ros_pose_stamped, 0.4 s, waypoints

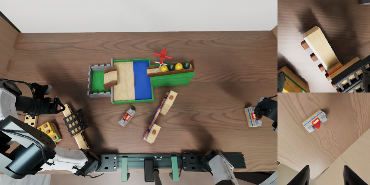R 160 -427 294, 33 -36 -87, 79 -41 46, 37. L 231 432 123, 9 -26 -96, 4 -96 26, 89. Camera 60 37 806, 34 2 -94, 0 -100 -2
right_pose: {position: {x: 0.1597, y: -0.4273, z: 0.2936}, orientation: {x: 0.837, y: 0.487, z: 0.053, w: 0.245}}
right_gripper: {position: 0.0374}
left_pose: {position: {x: 0.2312, y: 0.4320, z: 0.1231}, orientation: {x: 0.990, y: 0.026, z: 0.045, w: 0.130}}
left_gripper: {position: 0.0891}

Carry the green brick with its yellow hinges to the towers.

right_pose: {position: {x: 0.1596, y: -0.4272, z: 0.2936}, orientation: {x: 0.837, y: 0.487, z: 0.053, w: 0.245}}
right_gripper: {position: 0.0371}
left_pose: {position: {x: 0.1515, y: 0.4856, z: 0.1156}, orientation: {x: 0.967, y: 0.253, z: 0.003, w: 0.021}}
